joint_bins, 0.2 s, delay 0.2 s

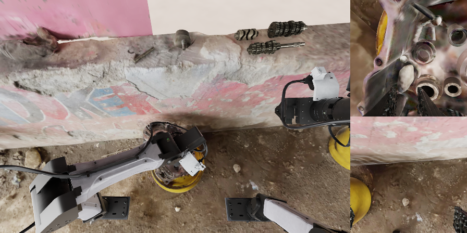R joints -13 76 100 -84 -5 -12, 276 -344 560, 50 -1 -87, 1 -100 2, 94. L joints -59 101 72 -43 -5 78, 212 -28 328, 24 -22 -94, -64 69 -33, 22. Camera 51 1 966, 45 2 -89, 1 -100 -1

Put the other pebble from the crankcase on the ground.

128 128 128 128 128 128 255 128 129 127 130 128 128 58
